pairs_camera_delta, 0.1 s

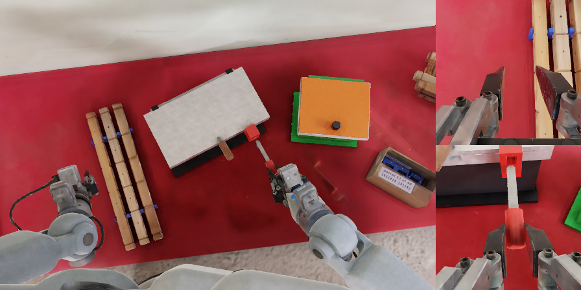R 138 60 1279, -33 -45 83, 88 -46 10, 18. L -351 77 1292, -19 -37 91, 94 -32 7, 31. Camera 1431, 0 -20 -98

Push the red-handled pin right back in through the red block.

R: position x=-4 y=-9 z=+2 rotation rx=+0.5 ry=-0.3 rz=+0.6 grip=-18 | L: position x=+0 y=+0 z=+0 rotation rx=+0.0 ry=-0.1 rz=-0.1 grip=+1
